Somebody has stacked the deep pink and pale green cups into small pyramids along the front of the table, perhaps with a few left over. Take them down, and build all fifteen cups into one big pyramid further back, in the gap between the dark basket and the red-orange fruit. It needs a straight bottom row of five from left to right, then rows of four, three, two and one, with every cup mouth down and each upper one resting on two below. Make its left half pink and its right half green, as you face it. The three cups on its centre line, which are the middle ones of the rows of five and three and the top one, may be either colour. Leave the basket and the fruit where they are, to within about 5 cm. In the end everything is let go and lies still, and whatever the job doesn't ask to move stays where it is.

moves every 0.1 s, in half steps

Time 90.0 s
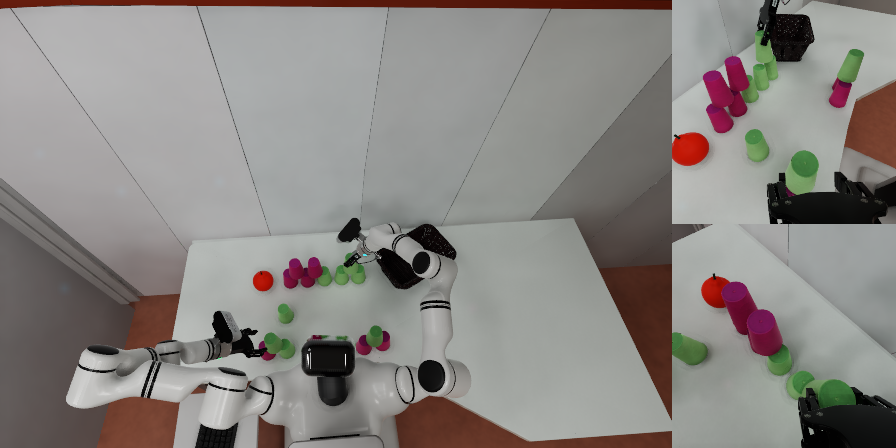C557 R504817413468592523558500581046e554713355 L431808335549580534556500417062e377692289

hold
hold
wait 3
R500506500 L513524509
R501514498 L528546519
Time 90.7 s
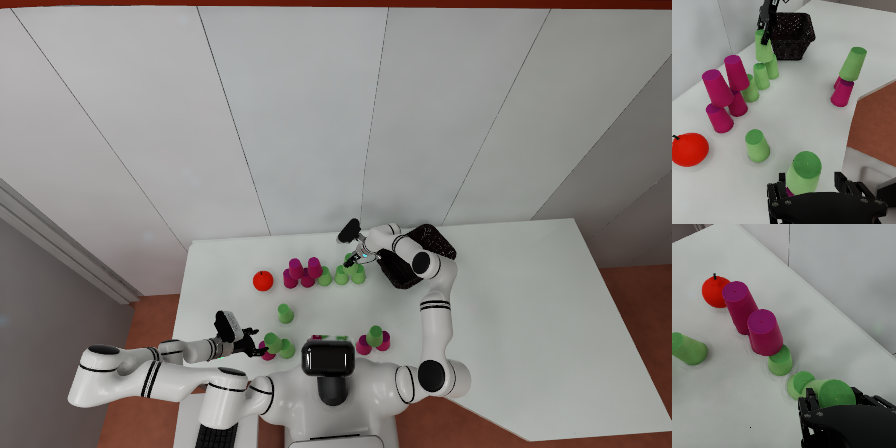C557 R504817413468592523558500581046e554714355 L432811336549580534556501417062e376696290

R503516499 L535550519
R502512501 L534546518
R503508504 L523534512
R503506504 L519522508
